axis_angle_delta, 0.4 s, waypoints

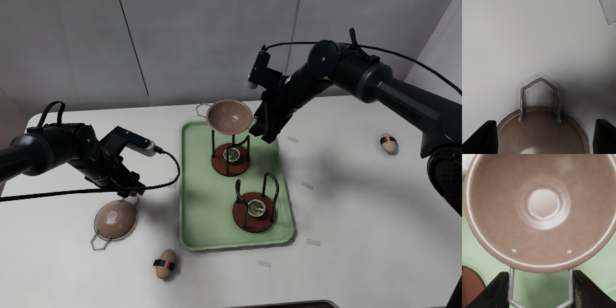R 418 -65 179, 18 47 -87, 93 -36 0, 38. L 343 238 84, 17 -9 -98, -51 -86 -1, 58. Camera -10 24 699, 56 -4 -83, -8 -100 0

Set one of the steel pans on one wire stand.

right position: 0.0 -0.1 -0.3; rotation: -0.20 -0.45 0.87 0.7; gripper: 1.4
left position: -0.5 0.4 -0.4; rotation: 0.26 0.78 -0.56 1.1; gripper: 6.0
